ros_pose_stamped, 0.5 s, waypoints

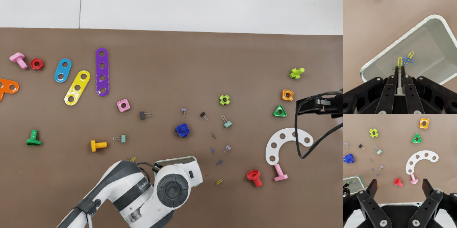R 539 -356 346, -2 1 -100, -8 -100 -1, 88. L 359 -3 48, -1 0 -100, -48 -88 1, 7. Camera 451 16 883, 15 -3 -99, 1 -100 3
right_pose: {position: {x: 0.5391, y: -0.3560, z: 0.3465}, orientation: {x: -0.999, y: 0.039, z: 0.009, w: 0.005}}
right_gripper: {position: 0.0876}
left_pose: {position: {x: 0.3593, y: -0.0031, z: 0.0484}, orientation: {x: 0.970, y: -0.245, z: -0.003, w: 0.003}}
left_gripper: {position: 0.0071}

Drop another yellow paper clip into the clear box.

left_pose: {position: {x: 0.3573, y: -0.0013, z: 0.0525}, orientation: {x: 0.969, y: -0.245, z: -0.003, w: 0.002}}
left_gripper: {position: 0.0001}
